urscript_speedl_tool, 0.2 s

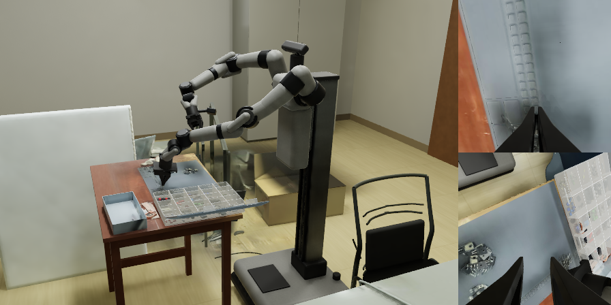R -140 623 1947, 28 82 -49, -7 -49 -87, 24. L -293 796 1788, -18 97 17, 96 14 22, 3. Camera 823, 0 34 94, 100 0 0

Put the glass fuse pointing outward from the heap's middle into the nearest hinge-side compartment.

speedl(in_tool([0.000, 0.000, 0.000, 0.00, 0.00, 0.00]), a=5) # right
rq_move(186) # right
speedl(in_tool([0.016, 0.005, -0.097, -0.05, 0.01, 0.17]), a=5) # left
rq_move(255) # left
